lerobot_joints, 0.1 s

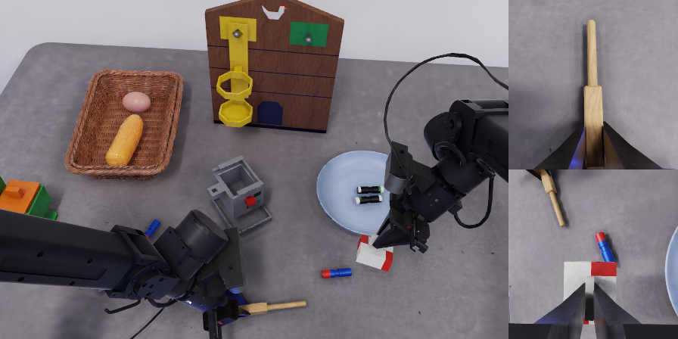R joints 6 100 76 -74 -33 -70, 275 -175 106, -20 52 -83, 93 -17 -33, 6. L joints -48 89 35 -4 17 28, 191 28 14, 12 -57 -81, -98 -20 0, 14. Camera -131 -16 743, 64 5 -77, 9 -100 0
{"right_j1.pos": 6.5, "right_j2.pos": 100.0, "right_j3.pos": 76.3, "right_j4.pos": -73.5, "right_j5.pos": -32.8, "right_j6.pos": -70.3, "right_grip.pos": 7, "left_j1.pos": -48.2, "left_j2.pos": 89.3, "left_j3.pos": 35.4, "left_j4.pos": -4.3, "left_j5.pos": 16.6, "left_j6.pos": 27.6, "left_grip.pos": 16}

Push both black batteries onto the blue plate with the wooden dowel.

{"right_j1.pos": 6.5, "right_j2.pos": 100.0, "right_j3.pos": 76.3, "right_j4.pos": -73.5, "right_j5.pos": -32.8, "right_j6.pos": -70.3, "right_grip.pos": 0, "left_j1.pos": -48.2, "left_j2.pos": 89.3, "left_j3.pos": 35.3, "left_j4.pos": -4.3, "left_j5.pos": 16.6, "left_j6.pos": 27.5, "left_grip.pos": 41}
